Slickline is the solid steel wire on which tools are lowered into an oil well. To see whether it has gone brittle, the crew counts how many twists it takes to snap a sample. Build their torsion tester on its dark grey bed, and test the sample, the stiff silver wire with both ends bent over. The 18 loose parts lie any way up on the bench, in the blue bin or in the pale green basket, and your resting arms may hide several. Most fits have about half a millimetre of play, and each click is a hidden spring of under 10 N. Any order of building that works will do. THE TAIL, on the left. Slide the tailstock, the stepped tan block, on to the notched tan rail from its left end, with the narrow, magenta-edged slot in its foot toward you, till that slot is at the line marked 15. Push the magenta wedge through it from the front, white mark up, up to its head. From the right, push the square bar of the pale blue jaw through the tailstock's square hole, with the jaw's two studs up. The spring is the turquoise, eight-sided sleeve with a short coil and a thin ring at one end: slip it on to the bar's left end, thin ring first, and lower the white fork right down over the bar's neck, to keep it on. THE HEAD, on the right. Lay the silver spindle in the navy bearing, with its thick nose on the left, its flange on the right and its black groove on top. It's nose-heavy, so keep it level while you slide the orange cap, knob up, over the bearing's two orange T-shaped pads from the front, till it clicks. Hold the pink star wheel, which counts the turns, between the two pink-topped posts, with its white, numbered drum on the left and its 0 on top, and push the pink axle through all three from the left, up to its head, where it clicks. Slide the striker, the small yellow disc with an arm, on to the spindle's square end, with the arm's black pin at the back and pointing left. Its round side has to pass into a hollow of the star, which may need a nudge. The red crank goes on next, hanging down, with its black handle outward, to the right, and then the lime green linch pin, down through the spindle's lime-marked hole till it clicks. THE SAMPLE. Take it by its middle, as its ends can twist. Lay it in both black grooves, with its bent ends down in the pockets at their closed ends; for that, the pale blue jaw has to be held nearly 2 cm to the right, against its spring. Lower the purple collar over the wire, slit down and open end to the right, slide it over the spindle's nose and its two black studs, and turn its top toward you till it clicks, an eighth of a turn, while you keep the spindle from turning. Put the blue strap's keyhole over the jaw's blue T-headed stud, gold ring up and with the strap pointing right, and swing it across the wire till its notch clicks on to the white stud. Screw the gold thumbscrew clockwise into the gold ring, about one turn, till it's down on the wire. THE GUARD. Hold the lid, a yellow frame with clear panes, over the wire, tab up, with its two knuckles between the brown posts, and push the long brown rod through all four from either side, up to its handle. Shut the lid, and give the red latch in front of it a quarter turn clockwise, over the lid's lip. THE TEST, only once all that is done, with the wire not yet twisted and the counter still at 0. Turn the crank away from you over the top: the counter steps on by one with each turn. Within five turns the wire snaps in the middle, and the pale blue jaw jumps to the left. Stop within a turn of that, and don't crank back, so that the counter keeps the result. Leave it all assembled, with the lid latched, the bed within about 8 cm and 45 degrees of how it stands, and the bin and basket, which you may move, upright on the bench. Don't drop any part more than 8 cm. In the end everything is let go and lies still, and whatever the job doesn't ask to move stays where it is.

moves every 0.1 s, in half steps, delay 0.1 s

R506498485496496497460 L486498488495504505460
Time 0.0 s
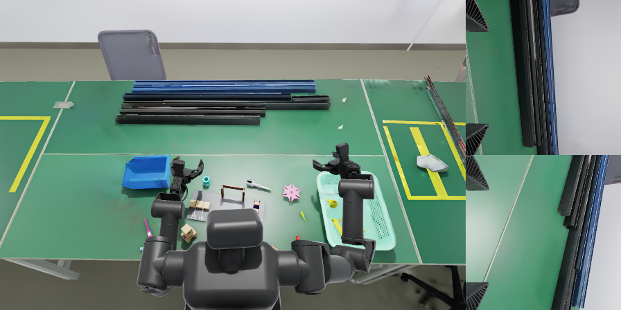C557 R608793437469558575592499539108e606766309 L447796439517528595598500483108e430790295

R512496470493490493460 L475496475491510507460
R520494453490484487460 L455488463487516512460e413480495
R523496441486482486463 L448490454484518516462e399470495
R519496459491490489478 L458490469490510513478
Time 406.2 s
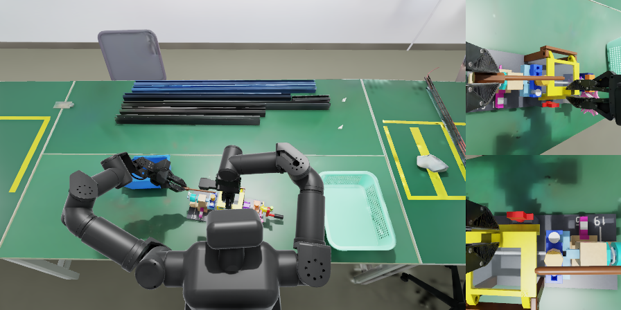C557 R495809378500600497517503599018e555703364 L442796396569572492487502401016e381704332

L499566573
L500576544
L502570516498502500490
L507560505
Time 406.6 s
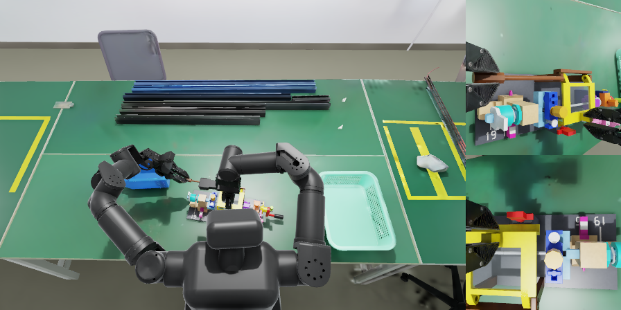C557 R495809378500600497517503599018e555703364 L443808410568572490484502401016e392715347

L512544500
L516536498
L512518498
L504506498
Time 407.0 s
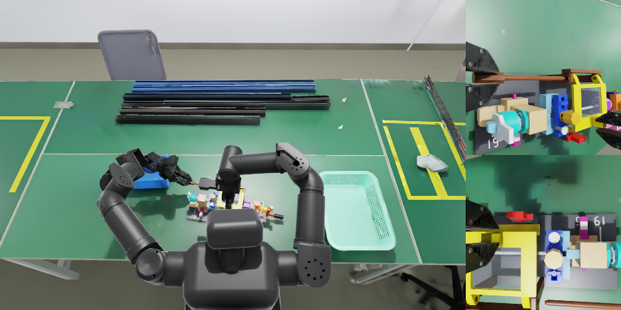C557 R495809378500600497517503599018e555703364 L445816410568572489483501401016e396722350

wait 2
L502500502
L508500501500500498490
L508500499
L508500499
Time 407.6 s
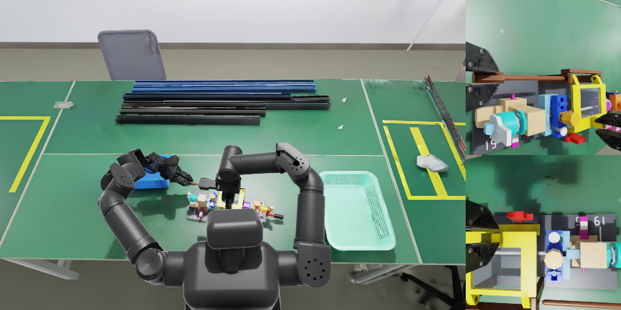C557 R495809378500600497517503599018e555703364 L446816410569572489483501401016e396722350

L508500497
L510500499
L510500499
L510500497
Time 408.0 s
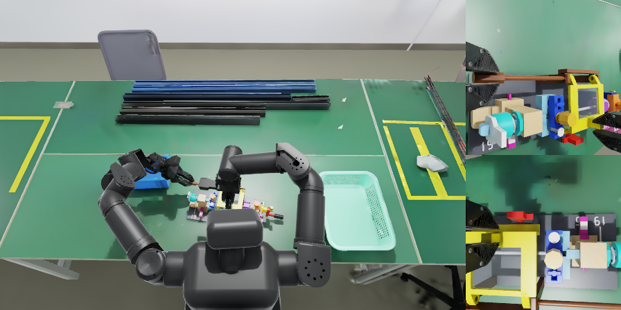C557 R495809378500600497517503599018e555703364 L448816410569572489483501401016e396722350

L510500497
L508500497
L508500499
L510500499
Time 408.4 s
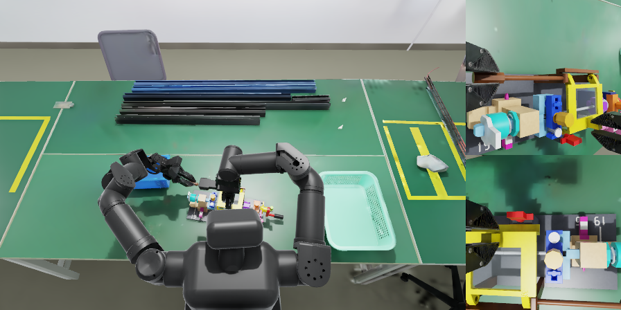C557 R495809378500600497517503599018e555703364 L449816409569572489483501401016e396721350

L510500499
L510498499
L508498499
L510498499
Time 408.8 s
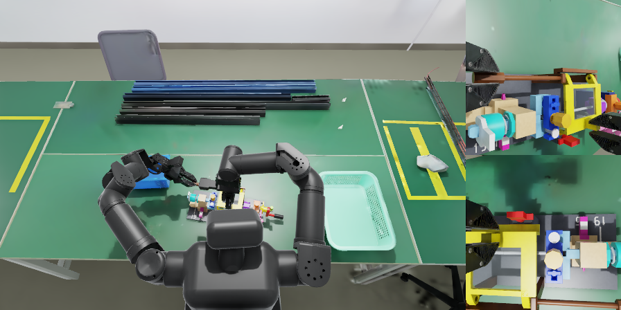C557 R495809378500600497517503599018e555703364 L451816409569572489483501401016e397721351

L510500499
L512498498
L514498498500502498490
L516498498
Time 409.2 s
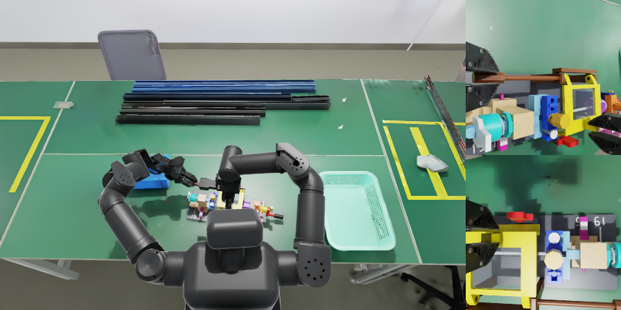C557 R495809378500600497517503599018e555703364 L452816409569572489483501401016e397720351

L518500498
L524498495
L524498495
L522498495
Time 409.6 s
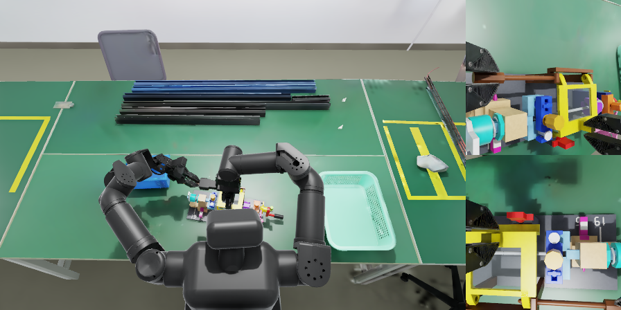C557 R495809378500600497517503599018e555703364 L455816408569571489483501401016e398720351

L522500495
L522500495
L522498495
L522498495
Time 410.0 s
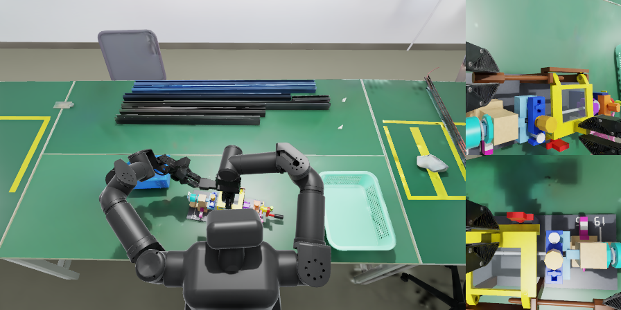C557 R495809378500600497517503599018e555703364 L459816408569571489483501401016e398719352

L522500495
L522500495
L522500495
L522498495
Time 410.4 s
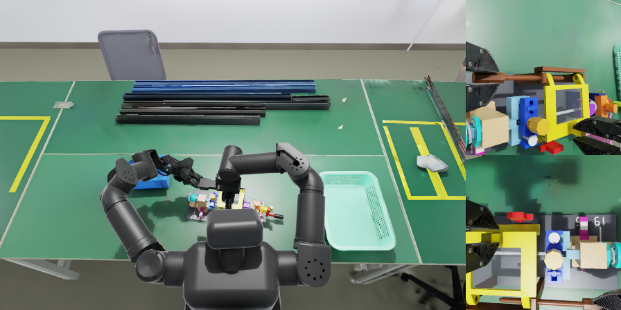C557 R495809378500600497517503599018e555703364 L463816407569571489483501401016e399718353

L522498495
L522500495
L522500495
L522500495
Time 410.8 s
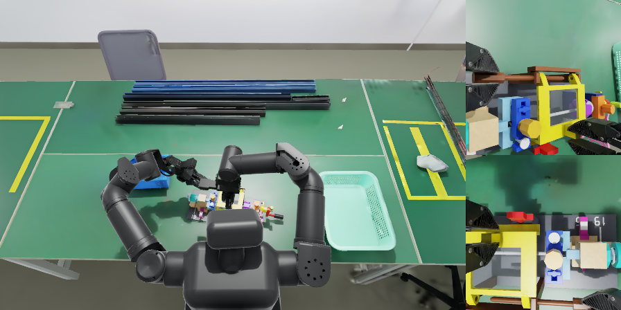C557 R495809378500600497517503599018e555703364 L467816406569571489483501401016e400717353

L522498495
L524498495
L520498495
L514498496
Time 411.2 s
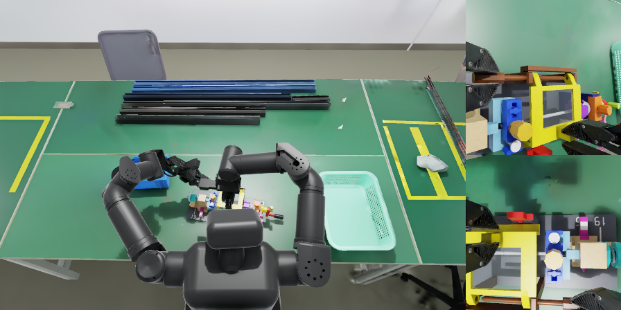C557 R495809378500600497517503599018e555703364 L470816406569572489483501401016e401716354

L512498496
L512498496
L514500496
L514500496
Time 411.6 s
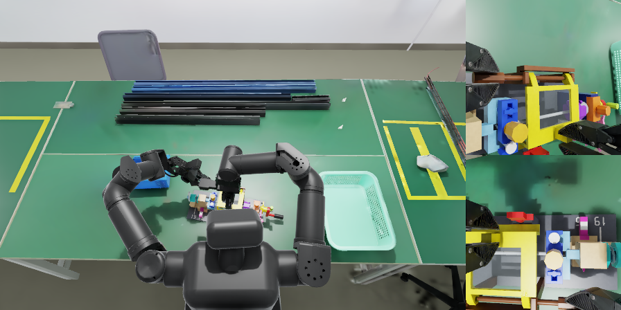C557 R495809378500600497517503599018e555703364 L472816405569572489483501401016e402716354

L514498496
L512498496
L512498496
L514500496
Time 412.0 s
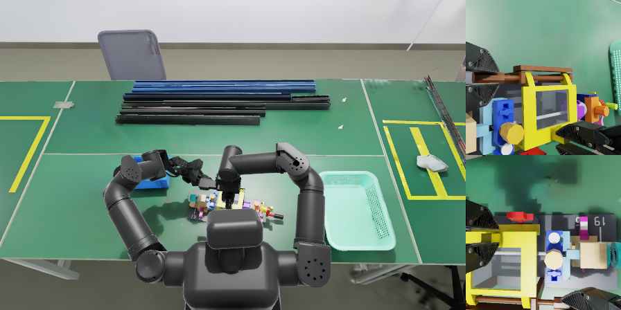C557 R495809378500600497517503599018e555703364 L473816405569572489483501401016e402715355

L516500496
L516498496
L514498496
L514498496
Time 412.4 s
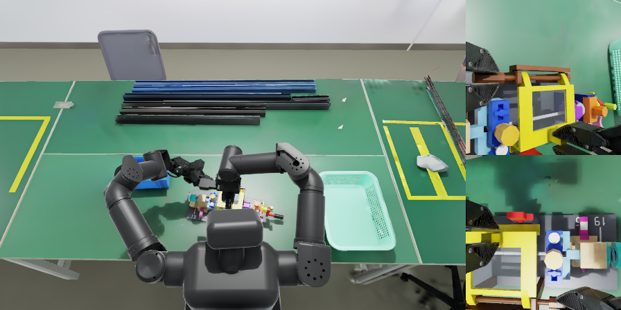C557 R495809378500600497517503599018e555703364 L475816405569572489483501401016e403715355

L514498496
L514498496
L514498496
L514498496
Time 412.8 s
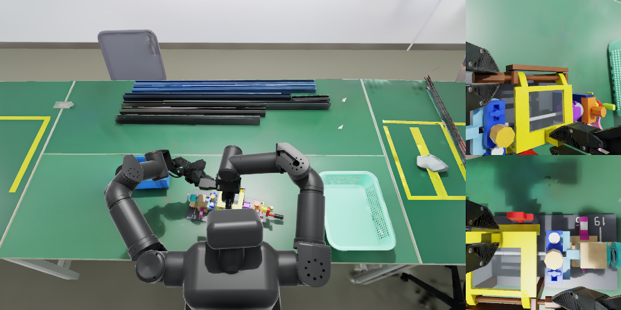C557 R495809378500600497517503599018e555703364 L476816405569572489483501401016e403715355

L514498496
L514498496
L514498496
L514498496
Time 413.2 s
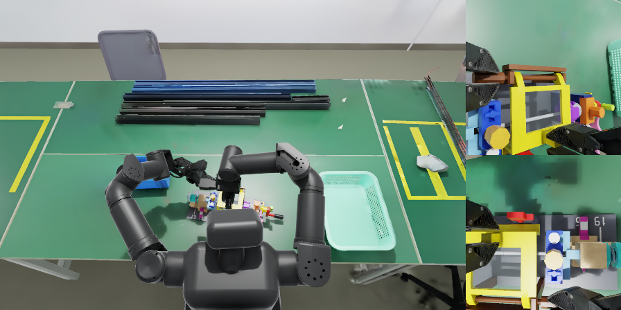C557 R495809378500600497517503599018e555703364 L478816404569572489483501401016e404715356

L516498496
L516498496
L512498496
L510498497
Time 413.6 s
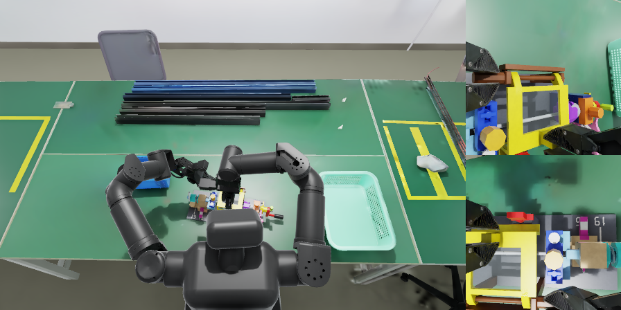C557 R495809378500600497517503599018e555703364 L479816404569572489483501401016e404714356

L510498497
L510498497
L510498499
L510498497
L510498497
L510498497
L512498496
L515496494498502498490
L517496492
L517494492496502497490
L517494492
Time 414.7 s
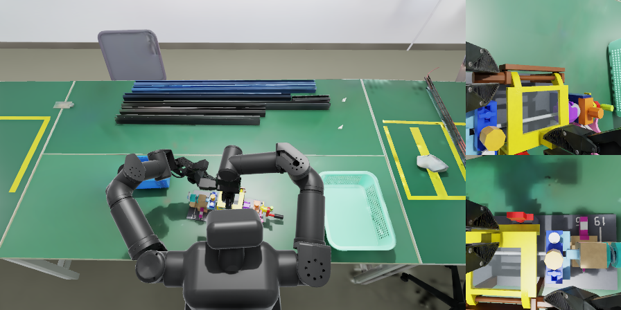C557 R495809378500600497517503599018e555703364 L479816404568572488483500401016e405714356

L517494492
L517494492
L517494492
L517494492
L517494492
L517494492
L517494492
L519494492
L521494489
L523492489499504496490
L525492489501504496490
L525492489501504496490
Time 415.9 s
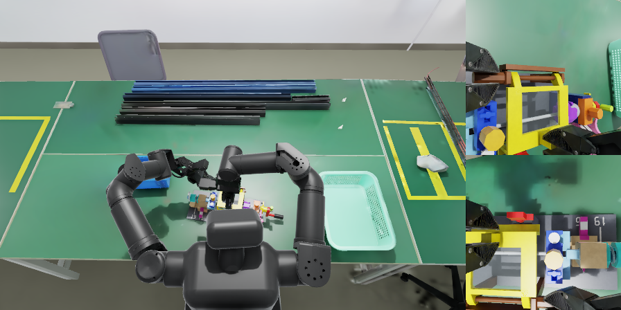C557 R495809378500600497517503599018e555703364 L479816404568572488483500401016e405714356

L525492489499504496490
L525492489499504494490
L525492489499504494490
L525492489499504494490
L525492489499504496490
L525492489
L525492489499504496490
L525492489499504494490
L525492489499504494490
R500500500500500500520 L519494492499502496490
R500500500500500500520 L513496492
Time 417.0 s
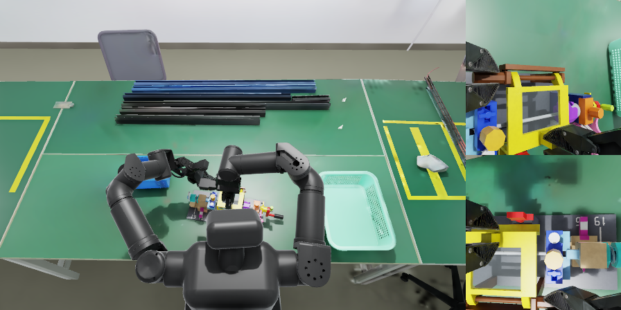C557 R495809378500600497517503599019e555703364 L479816404568572488483500401016e405714356

R500500500500500500517 L509498495500502498490
R499500496500500500507 L504500498500500500490
L502500498
R499500496 L502500498500500500514
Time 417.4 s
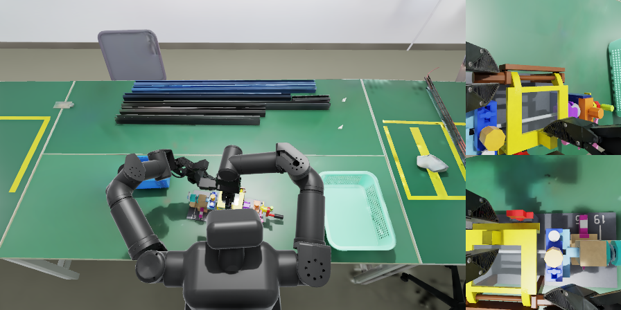C557 R495809378500600498517502599035e555703364 L479816404568572489483500401016e405714356

L502500498500500500507
L502500498500500500506
hold
hold
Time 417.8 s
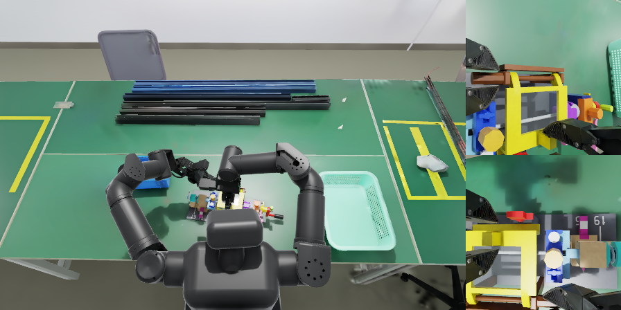C557 R495809378500600498517502599036e555703364 L479816404568572489483501401022e404714356

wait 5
R500480500 L486488502
R500460500 L470474504
R518440502501500506500 L462446499502500504500
R538432499500502514500 L461424497505498509500
R580452498499504526500 L489402475508498519493
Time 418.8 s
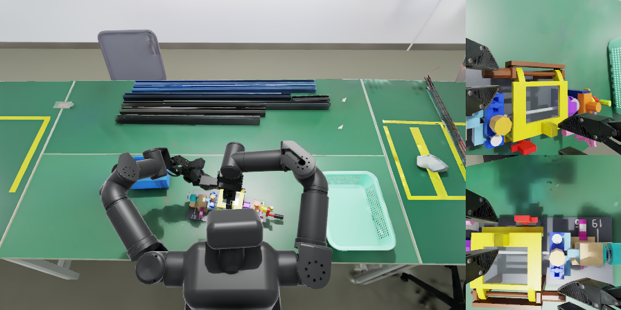C557 R497801377497600497517503598036e563700361 L474810403567574488483500401022e401707353

R608474496499506538500 L510394452512498529493
R629494487495508543500 L532414431513502537494
R631500483495508543500 L535442425515500540500
R631510481495508541500 L538476417514502543500e565406486
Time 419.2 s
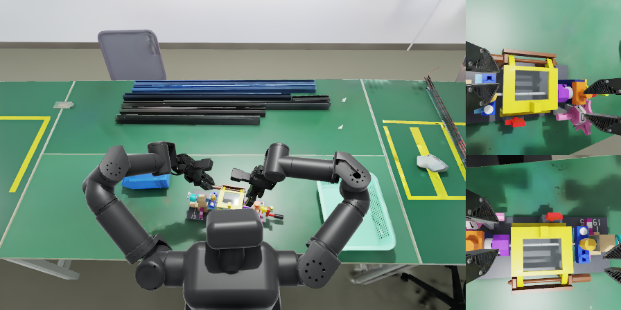C557 R518795378471596497518508598036e600703346 L475794392549587495486503401016e402684346

R631518481495508541500 L538494419514502543500e587426499
R619540481495508537508 L538514422513502539500
R607558482494508533508 L533528429511504535500
R587570485493508525500 L527538444508502527500
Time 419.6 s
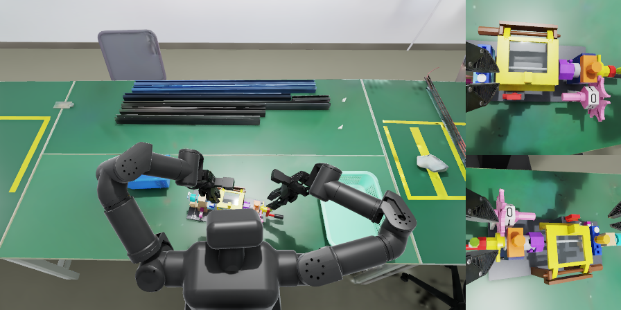C557 R541799376445583497517514597039e625714315 L482795376521598504486507401016e419670346

R575574488494508519496 L525540458507502521500
R557574491496504515495 L517538474504502514500e535540536
R553576489496504513500 L515534488501502508500e503552538
R545572490495504511500 L513522494
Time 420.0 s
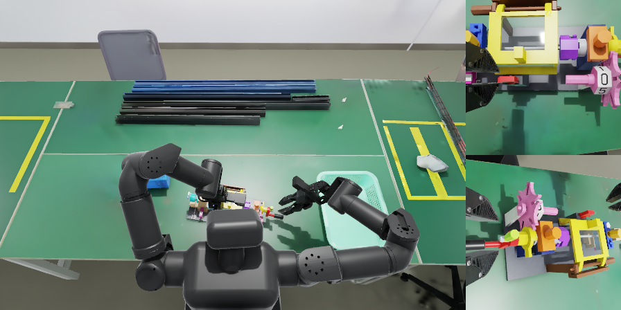C557 R554811375433574499518518597039e627719307 L484803369507599508484509402016e433672351

R545572488495502511500 L512512496
R533564490495502511500 L506504501
R529562488495502507500 L504502503e481526512
R513550490497500504500e492530515 L505500505e475530513
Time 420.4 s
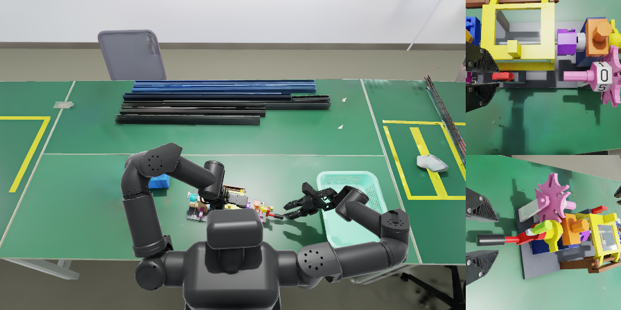C557 R561823374427568499518521596039e626723310 L485806368506600507483508402016e433677354

R503544492e492530513 L508498503
R497526492 L508498503
R499512494 L505498505
L501498504
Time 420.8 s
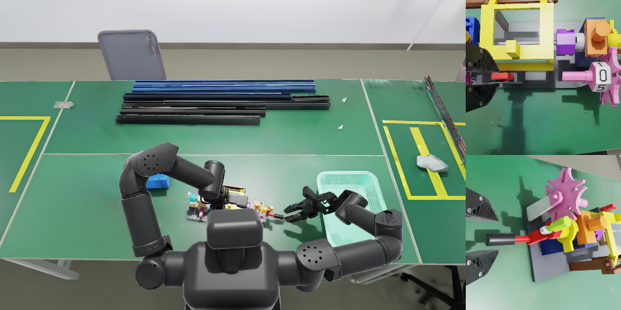C557 R562829373426567498518522596039e625727312 L486806368507600507484508402016e430679356

hold
hold
hold
hold
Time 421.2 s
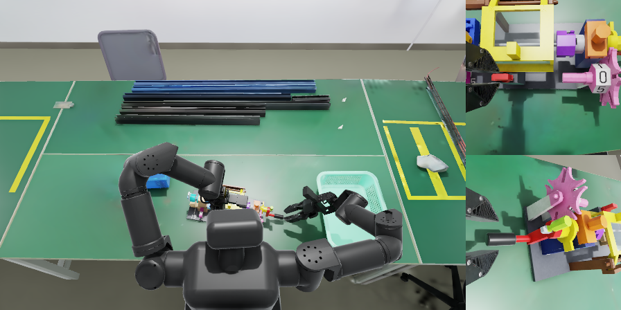C557 R562829373426567498518522596039e625727313 L486806368507600507484508402016e430680356

hold
L502514504
L502528504
L500522500
L500520498e488534514
L502520500e486538516
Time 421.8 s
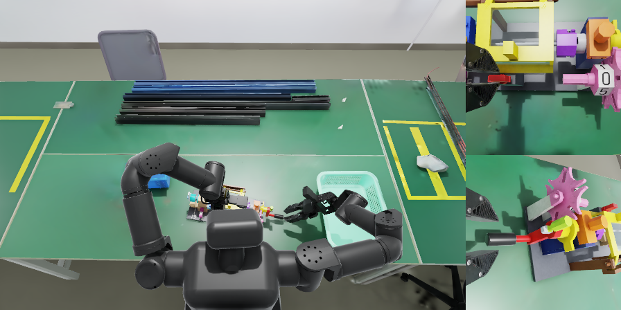C557 R562829373426567498518522596039e625727313 L486809369507599508484509402016e430683357

L503516496
L504512498
L502512500
L500514500e491528509
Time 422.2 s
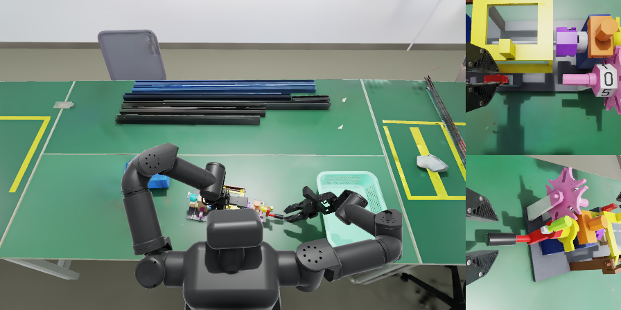C557 R562829373426567498518522596039e625727313 L487812369507599508484509402016e429688359

L500514500e487530510
L504514498
L504514498
L500508498
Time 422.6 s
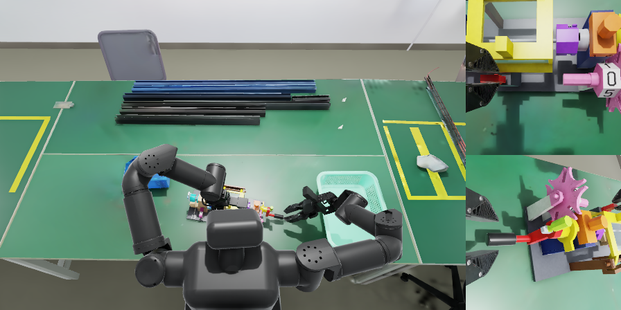C557 R562829373426567498518522596039e625727313 L487815370507599507484509402016e428692361

L500504498
L500502498502500500484
L500502498500500500484
L500502498500502500491
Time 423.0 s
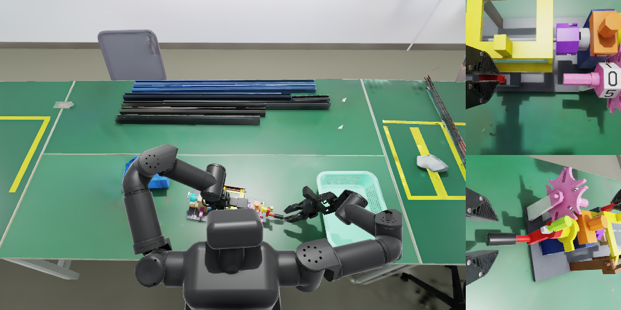C557 R562829373426567498518522596039e625727313 L487815369507599508484509402010e428693361

L500502500500502500491
L500500500500500500491
hold
hold
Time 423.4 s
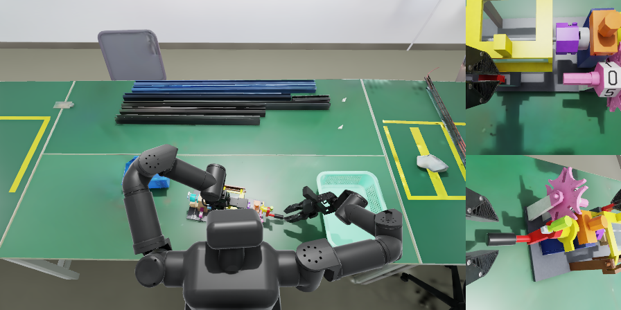C557 R562829373426567498518522596039e625727313 L487815369507599508484509402010e428692361

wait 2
L500502500500512502491
L500502500502524502491
L500500500504534501491
L500500498504540503491
L500500498502540504491e496500499
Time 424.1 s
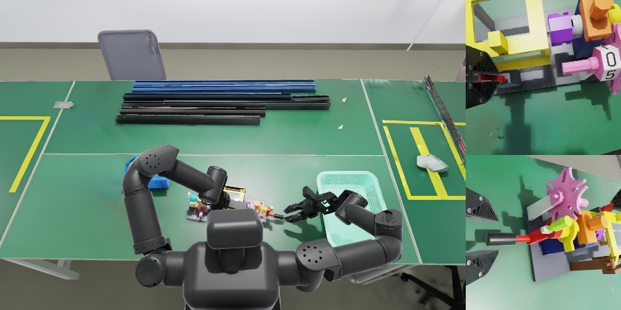C557 R562829373426567498518522596039e625727313 L487815369507599508466510407010e428691360

L500500498502540504491e490502499
L500500498502538502491
L500500498504540503491
L500500500504540503491
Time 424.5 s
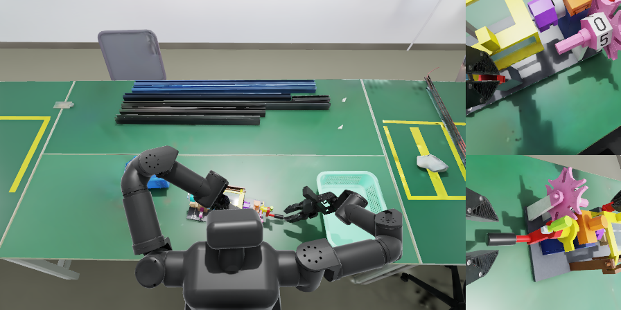C557 R562829373426567498518522596039e625727313 L487815369507599508440510421010e427690360

L500500500502540504491e496494497
L500500500502540504491e490500497
L500502500504538501491
L500500500504540501491
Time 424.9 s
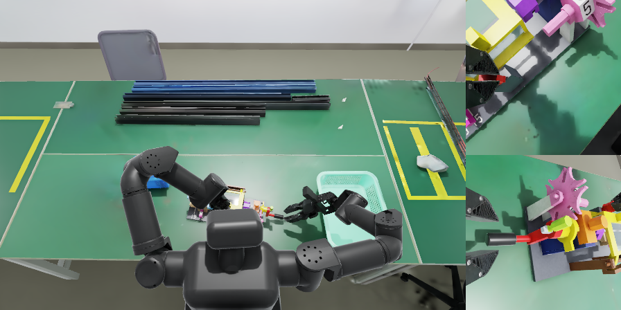C557 R562829373426567498518522596039e625727313 L486815369506599508420510441010e427688359

L500500500502540504491
L500502500502540504491e494502499
L500502500504540503491e486508500
L500502500502538502491
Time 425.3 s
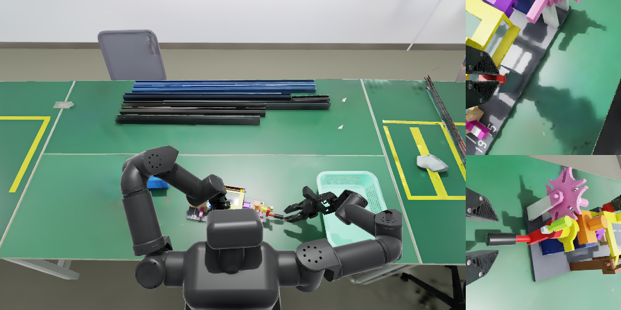C557 R562829373426567498518522596039e625727313 L486815369506599509406509468010e428685358

L500502500502538504491
L500502500502540504491
L500502500502540504491e488510502
L500500500502534502491e478518503
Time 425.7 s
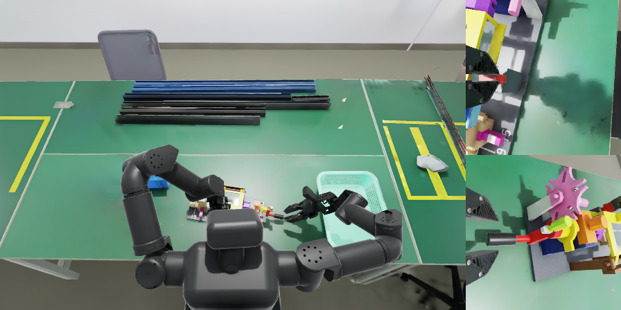C557 R562829373426567498518522596039e625727313 L486815369506599509400507497010e429684358

L500502500502528502491
L500502500502526502491
L500502500502524502491e490512503
L500502500502522502491e484518504
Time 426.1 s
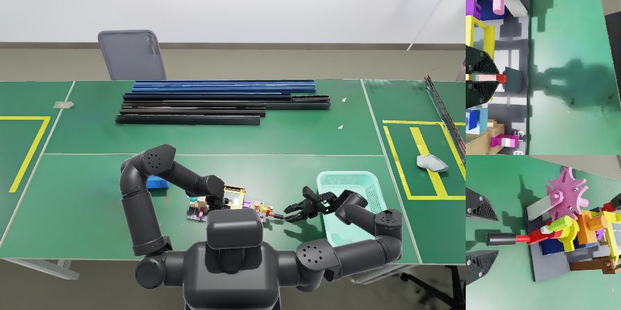C557 R562829373426567498518522596039e625727313 L486815369507599509402505518010e427686358

L500500500500500500491
L500500500500500500490
hold
hold
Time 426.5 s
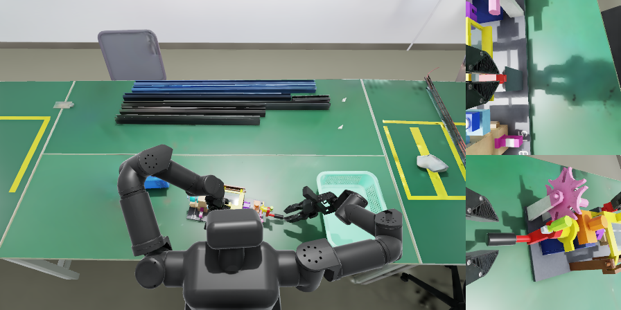C557 R562829373426567498518522596039e625727313 L486815369507599509403505523011e425688358

hold
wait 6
L500500500500500500520
L500500500500500500520
L500500500500500500517
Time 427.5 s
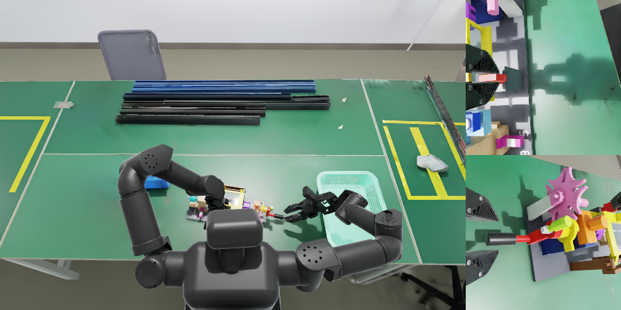C557 R562829373426567498518522596039e625727313 L486815369507599509403505525018e425688358

L500500500500500500507
hold
hold
hold
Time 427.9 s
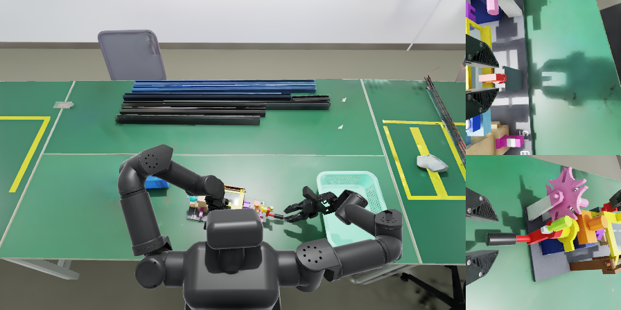C557 R562829373426567498518522596039e625727313 L486815369507599509403505525029e424687358

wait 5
L500480498
L498460496500498500500
L482438500498488496500
L466428504495478495500e428468459
L438444516493460491500e403486450
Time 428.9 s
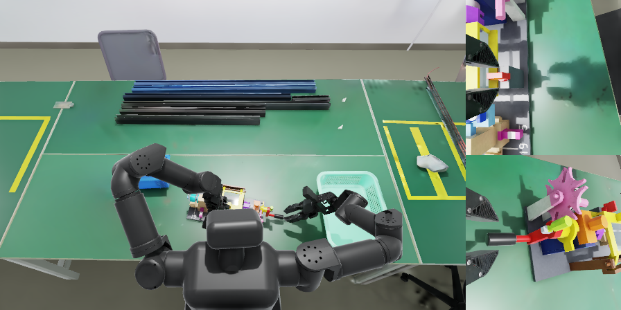C557 R562829373426567498518522596039e625727313 L483807368507599507402506519029e418683354

L420466520488446487500
L402480523484436488500
L400482523484434488500
L397484527484434486500
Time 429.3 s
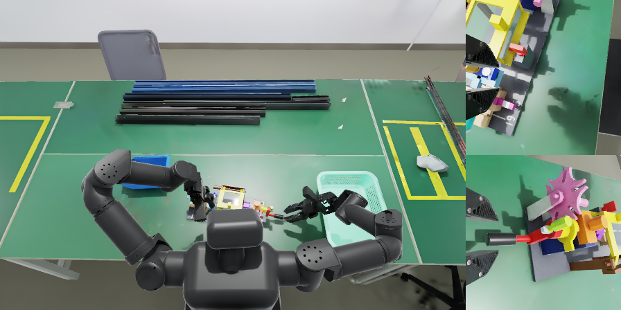C557 R562829373426567498518522596039e625727313 L467800372514599502403514480029e398683342

L397484527484432486500
L397484527484432488500
L397482527486432488500
L397482529486432486500
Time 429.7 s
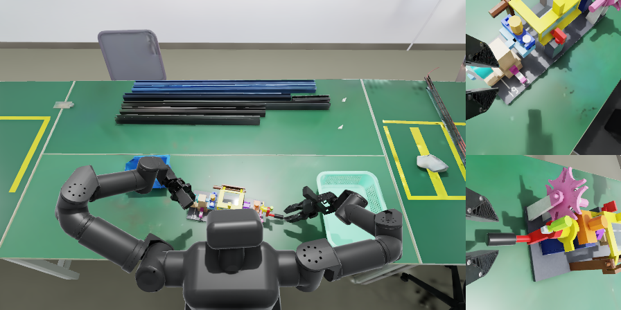C557 R562829373426567498518522596039e625727313 L447797376523597499425517435029e381690326

L399482529486434486500
L399482529486434486500
L399480529486432486500
L403482529486434486500
